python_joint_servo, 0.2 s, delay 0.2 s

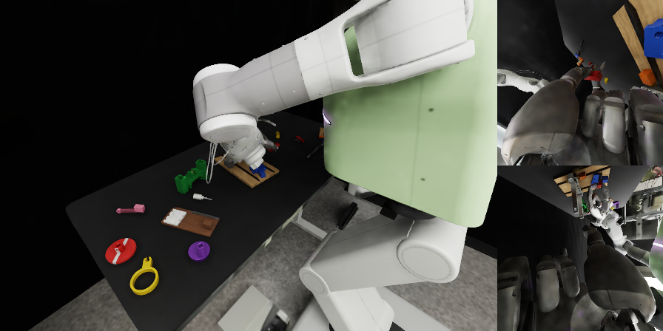R joints 92 -87 -22 105 -88 -35 24, 413 -261 284, 36 63 -69, -85 -8 -52, 58, tips -53 -63 200, -51 -133 201, -24 -79 96, -4 -83 91, 16 -88 80. L joints 78 -26 -27 76 -61 -18 14, 373 -65 93, -33 -70 -64, 94 -31 -14, 12, tips -40 84 193, -41 103 193, -25 76 99, -5 79 94, 14 82 85. Camera -67 610 564, 53 -62 -57, -76 -65 0
right.servo_j([1.610, -1.516, -0.384, 1.830, -1.535, -0.614, 0.419])
right.gripper.move(0.058)
right.move_thumb(-0.053, -0.063, 0.200)
right.move_index(-0.051, -0.133, 0.201)
right.move_middle(-0.024, -0.079, 0.096)
right.move_ring(-0.004, -0.083, 0.091)
right.move_little(0.016, -0.088, 0.080)
left.servo_j([1.354, -0.460, -0.477, 1.334, -1.057, -0.312, 0.241])
left.gripper.move(0.012)
left.move_thumb(-0.040, 0.084, 0.193)
left.move_index(-0.041, 0.103, 0.193)
left.move_middle(-0.025, 0.076, 0.099)
left.move_ring(-0.005, 0.079, 0.094)
left.move_little(0.014, 0.082, 0.085)

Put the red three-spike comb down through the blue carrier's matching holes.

right.gripper.move(0.061)
right.move_thumb(-0.053, -0.064, 0.200)
left.servo_j([1.490, -0.531, -0.649, 1.375, -1.309, -0.376, 0.214])
left.gripper.move(0.000)
left.move_thumb(-0.040, 0.083, 0.193)
left.move_index(-0.041, 0.104, 0.193)
